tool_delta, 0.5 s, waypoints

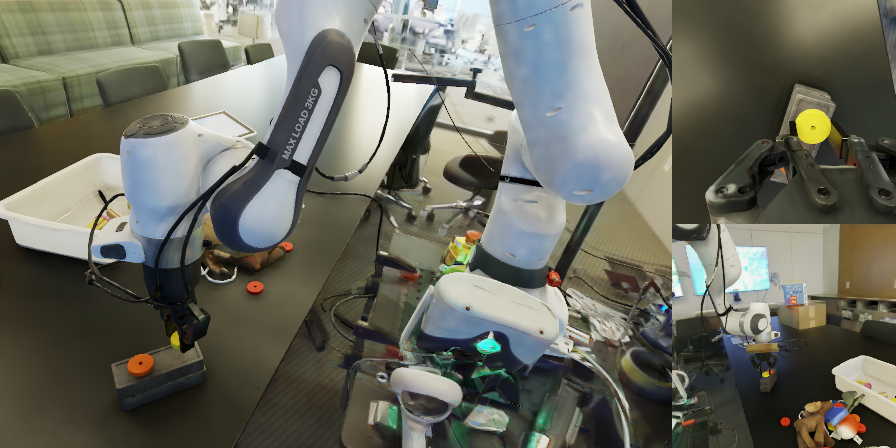R -177 508 435, 1 100 -1, 76 -1 -65, 35. Camera 604, 7 52 85, 99 -14 0

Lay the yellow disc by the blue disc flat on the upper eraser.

R494501513501500500466
